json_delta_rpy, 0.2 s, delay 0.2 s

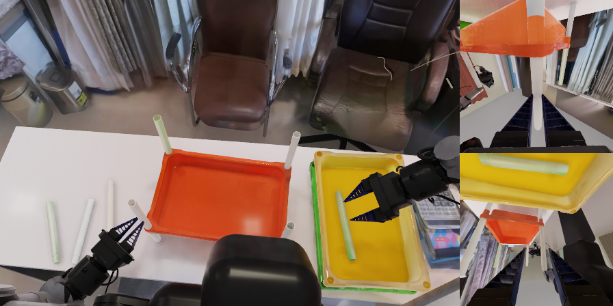R 344 -290 317, -15 63 -76, -97 -24 0, 51. L 293 303 235, 81 -59 3, 59 81 0, 20. Camera 7 2 1204, 48 5 -87, 8 -100 -1

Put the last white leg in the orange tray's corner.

{"right": {"position": {"x": 3.0, "y": -2.7, "z": -1.7}, "rotation": {"roll": -2.3, "pitch": -3.5, "yaw": 2.7}}, "left": {"position": {"x": 1.2, "y": -1.0, "z": 3.4}, "rotation": {"roll": -0.4, "pitch": -0.6, "yaw": -0.1}, "grip": 0.50}}
